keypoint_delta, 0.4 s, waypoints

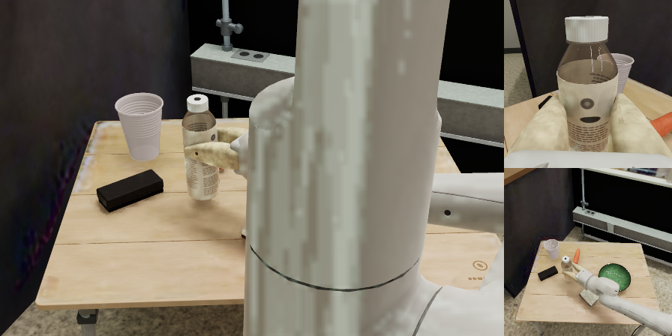R -89 595 977, -81 17 56, 57 -1 82, 65. Camera 737, 0 55 83, 100 0 0

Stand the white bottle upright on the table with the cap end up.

R501525499522500534477501468
